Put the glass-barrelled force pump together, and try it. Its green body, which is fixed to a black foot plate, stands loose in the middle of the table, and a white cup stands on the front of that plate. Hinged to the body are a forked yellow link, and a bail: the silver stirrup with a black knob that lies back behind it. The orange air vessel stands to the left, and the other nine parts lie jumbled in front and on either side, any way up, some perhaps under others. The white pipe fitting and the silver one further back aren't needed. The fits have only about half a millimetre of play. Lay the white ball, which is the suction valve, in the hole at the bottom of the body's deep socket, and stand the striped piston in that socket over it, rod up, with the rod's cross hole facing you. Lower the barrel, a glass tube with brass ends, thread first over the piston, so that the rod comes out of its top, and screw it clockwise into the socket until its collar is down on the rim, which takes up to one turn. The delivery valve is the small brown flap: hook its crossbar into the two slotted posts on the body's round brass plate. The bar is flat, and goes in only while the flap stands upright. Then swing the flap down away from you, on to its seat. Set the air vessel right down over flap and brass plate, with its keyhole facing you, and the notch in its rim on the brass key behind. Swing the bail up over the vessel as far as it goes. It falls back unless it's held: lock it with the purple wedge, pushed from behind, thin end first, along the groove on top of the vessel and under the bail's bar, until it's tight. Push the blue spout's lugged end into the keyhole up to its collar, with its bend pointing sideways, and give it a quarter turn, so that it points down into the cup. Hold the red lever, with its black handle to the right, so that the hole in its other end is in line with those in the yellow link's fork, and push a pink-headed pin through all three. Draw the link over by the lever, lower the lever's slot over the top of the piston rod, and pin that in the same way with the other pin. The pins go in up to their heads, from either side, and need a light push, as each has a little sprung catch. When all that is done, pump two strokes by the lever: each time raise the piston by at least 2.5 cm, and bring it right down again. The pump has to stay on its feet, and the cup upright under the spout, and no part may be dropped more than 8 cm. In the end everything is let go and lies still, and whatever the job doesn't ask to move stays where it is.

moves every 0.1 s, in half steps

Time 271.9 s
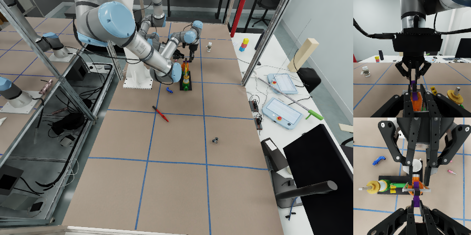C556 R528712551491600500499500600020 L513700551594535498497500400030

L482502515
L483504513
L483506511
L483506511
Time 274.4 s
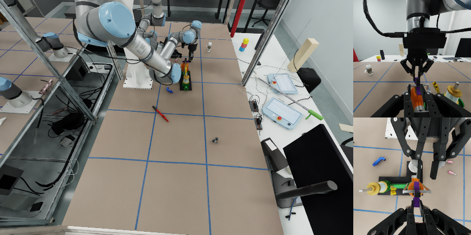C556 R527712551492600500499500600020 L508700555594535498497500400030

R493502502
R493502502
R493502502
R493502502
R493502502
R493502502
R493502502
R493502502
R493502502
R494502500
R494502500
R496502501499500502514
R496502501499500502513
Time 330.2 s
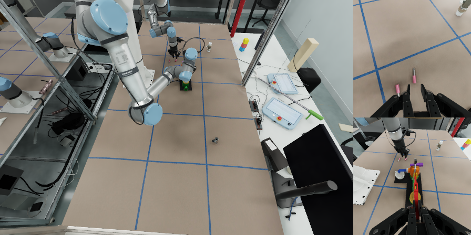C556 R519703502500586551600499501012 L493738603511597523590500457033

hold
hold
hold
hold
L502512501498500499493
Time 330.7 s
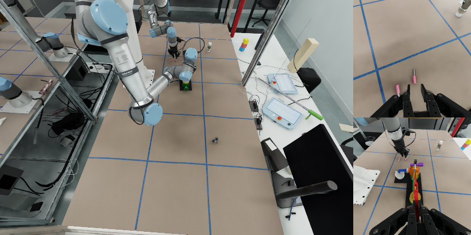C556 R519703502500586551600499501012 L493738603511596524590500457033

L502524505498498499493
L504534508500498500493
L505544515
L505546515
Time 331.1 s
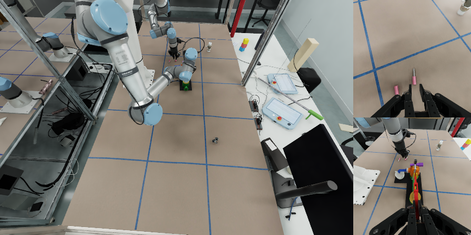C556 R519703502500586551600499501012 L494741603511597523590500457026

L505548515
L505546515
L504540512
L503530510
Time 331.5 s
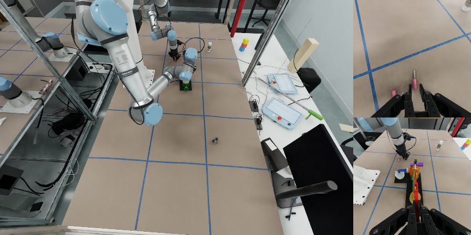C556 R519703502500586551600499501012 L495747605511597524591500458026

L502520507
L501512504
L501506504
L499504504
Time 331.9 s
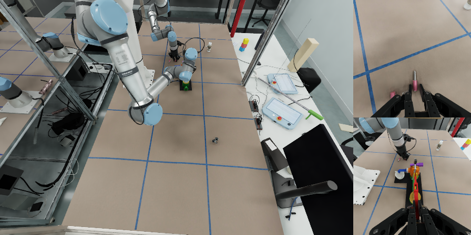C556 R519703502500586551600499501012 L495749606511597524591500458026

hold
hold
hold
hold
L501498498500498500474
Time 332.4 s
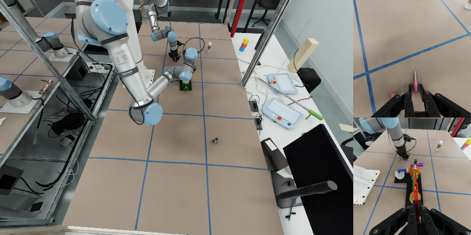C556 R519703502500586551600499501012 L495749606511596524591500458026

L501498498500498500474
L501498498500498500474
hold
L501498498498500499486
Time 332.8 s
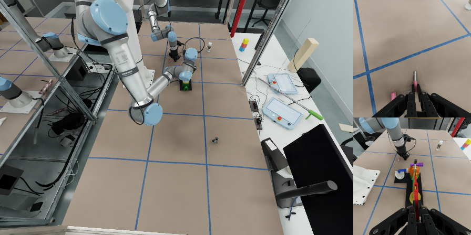C556 R519703502500586551600499501012 L494749606511596524591500458011

L503498499498500499489
L502498501498500499488
L502500501500500500489
hold
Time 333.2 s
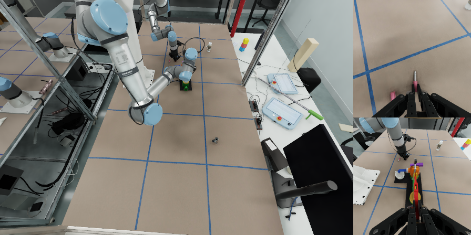C556 R519703502500586551600499501012 L495749606511597524591500459011

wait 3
L499490502
L499478502
L500474500
L500464500
L500460500
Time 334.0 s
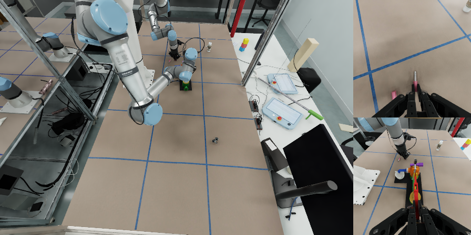C556 R519703502500586551600499501012 L495746606511596524591500459011

L500456500
L498452499
L498458499
L498468499
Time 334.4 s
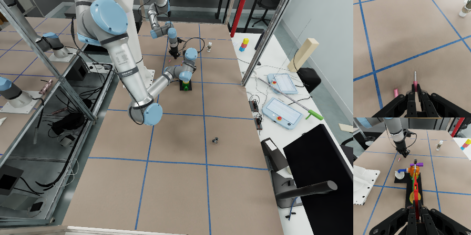C556 R519703502500586551600499501012 L495741606511596524591500459011

L500480500
L500488500
L500494500
hold
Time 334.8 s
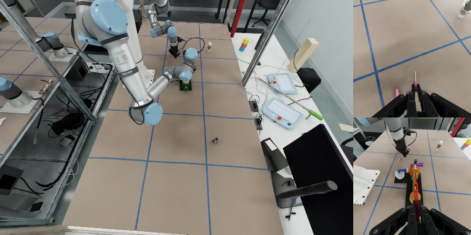C556 R519703502500586551600499501012 L495739606511597524591500458011

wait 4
L498494487498506499490
L495480454495520502490
L487460406489542502490
L477434356484564503490
L467412318480582501490
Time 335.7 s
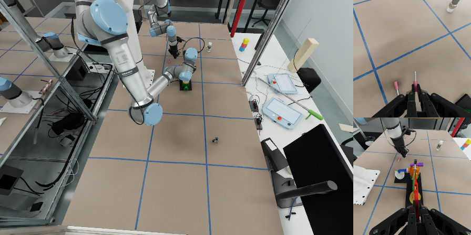C556 R519703502500586551600499501012 L494734596513597518584499446011

L459394299479592499490
L457384300478592496490
L458390321480584495490
L464410362485566495490
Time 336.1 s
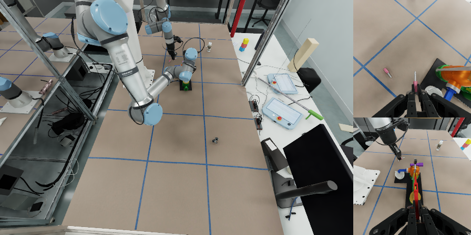C556 R519703502500586551600499501012 L489722573518598504559493419011

L474438408489546496490
L483462445494528498490
L491480471496514499490
L495490485498506499490
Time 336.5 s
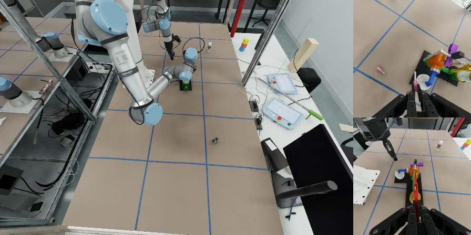C556 R519703502500586551600499501012 L487716565519598498546489412011

L496496492
L498498495
hold
hold
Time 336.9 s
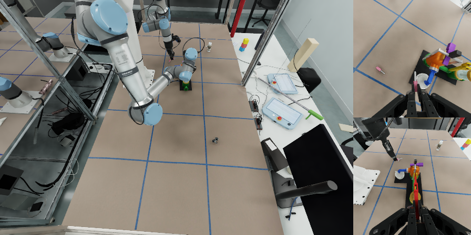C556 R519703502500586551600499501012 L486715564519598497545489412011

hold
L507500487500506500490
L526500452497520497490
L553496406494540494490
L581488361489558490490
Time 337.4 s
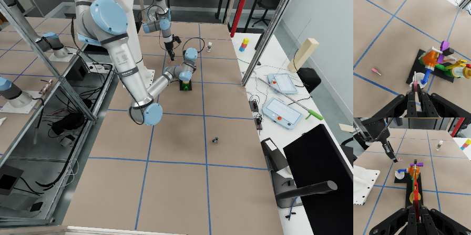C556 R519703502500586551600499501012 L489715559520598495538487409011

L600478332486570485490
L604470329487570483490
L590470356489560483490
L564478400494542487490
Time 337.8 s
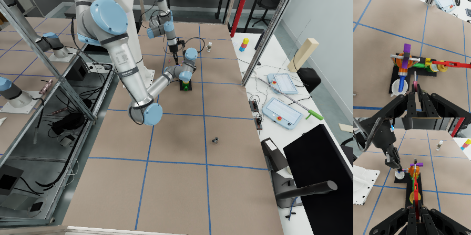C556 R519703502500586551600499501012 L500712540523596483511481403011

L541486440496524492490
L522492469498512495490
L511496487499506497490
L506498494
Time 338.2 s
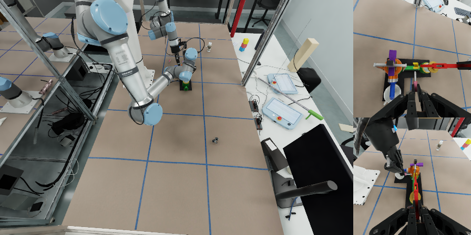C556 R519703502500586551600499501012 L503711534524595480503479402011

L505500498
L504500499
hold
hold
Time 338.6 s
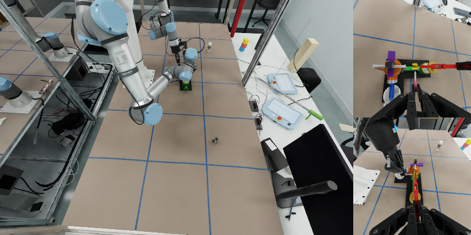C556 R519703502500586551600499501012 L504711534524595480502479402011

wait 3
R501502504
R502502507503498499490 L500500500
R502504511 L502502501
R502504513
R502504513505498498490
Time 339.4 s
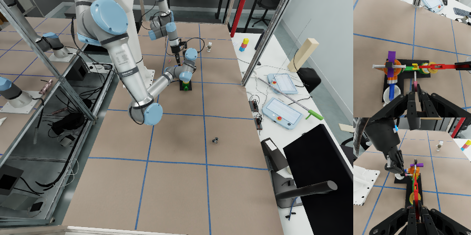C556 R519703503500585552600499502012 L504711534524595480502479402011

R502504511
R502504511
R503504510
R501502509
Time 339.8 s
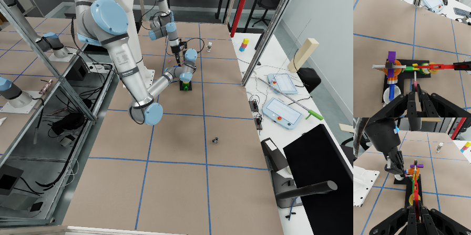C556 R519703504500585553600498503012 L504711534524595480502479402011

R500502511
R500502511
R500502511
R501502509
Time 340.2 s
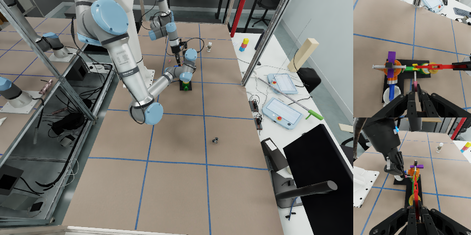C556 R519704505500584554600498503012 L504711534524595480502479402011

R501502509
R501502509
R501502509
R501502509
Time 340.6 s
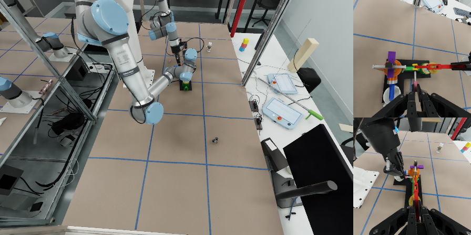C556 R519704506500584554600498503012 L504711534524595480502479402011

R501504509
R499504508
R500502506
R501502504
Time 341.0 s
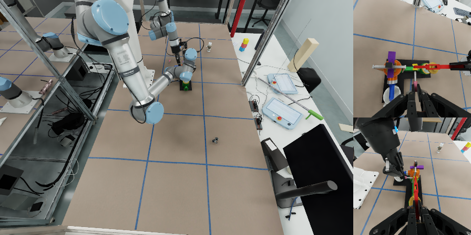C556 R519704507500584554600498503012 L504711534524595480502479402011

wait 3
L504500499
R500500500 L509500499
L513500500
L517500500
L518498498
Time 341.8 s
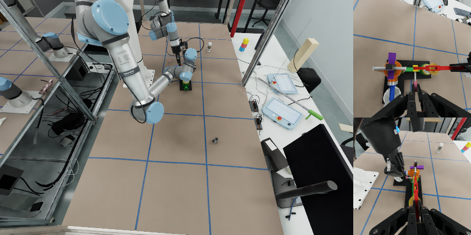C556 R519704508500584554600498503012 L505711534524595480502479402011

L518498498
L520500499
L517500500
L517500500
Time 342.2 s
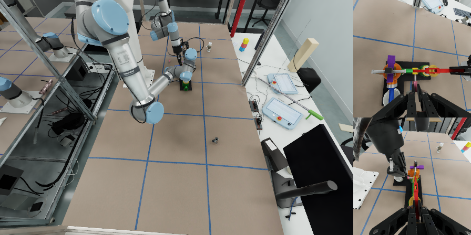C556 R519704508500584553600498503012 L507711534524595480502479402011

L515500499
L515500499
L513500500
L513500500
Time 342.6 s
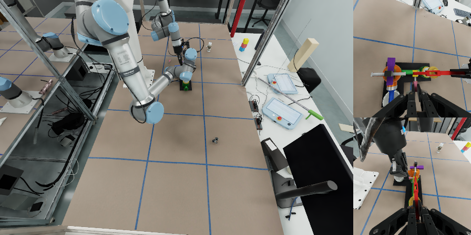C556 R519704508501584554600498503012 L509711534524595480502479402011

L511500500
L511500500
L511500500
L511500500
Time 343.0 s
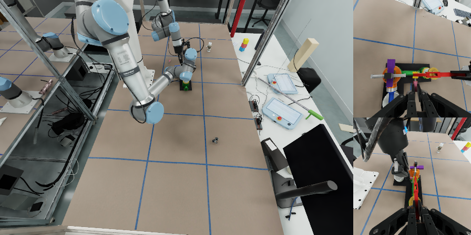C556 R519704508501584554600498503012 L510711534524595480502479402011

L511500500
L509500499
L509500499
L509500499
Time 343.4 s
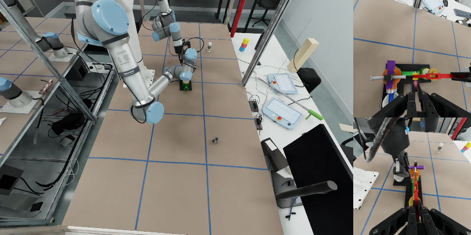C556 R519704507501584554600498503012 L511711534524595480502479402011

L509500499
L509500499
L506500500
L504500499
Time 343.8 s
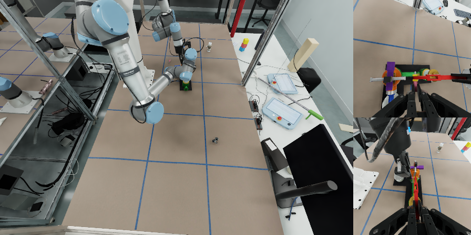C556 R519704507500584554600498503012 L512711534524595480502479402011

hold
hold
hold
L503500499502500501514
L503500499500500500515
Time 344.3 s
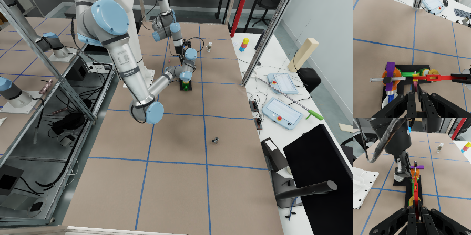C556 R519704507500584554600498503012 L512711534524595480502479402011

L502500501500500500514
L502500501500500500515
L500498500500500500508
hold
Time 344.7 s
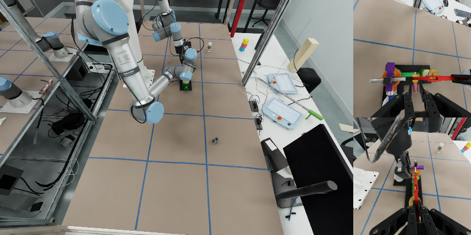C556 R519704507500584554600498503012 L512711534524595481502479402026

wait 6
R501500492504500499490 L497488501
R500502481511500498490 L494478504
R501504473516500497490 L492468506
R502504471516500497490 L493466508
R502504471514500497490 L494462506
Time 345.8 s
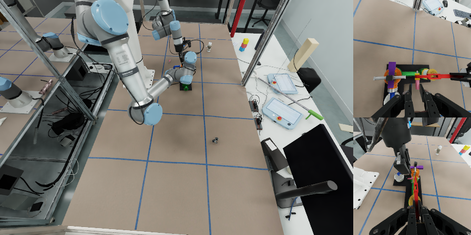C556 R519705505501582557600497503012 L511708534524595481502479402025

R501502473511500498490 L496458505
R501502475509500499490 L496456505
R501502475506500500490 L499454504
R501500475506500500490 L499452504
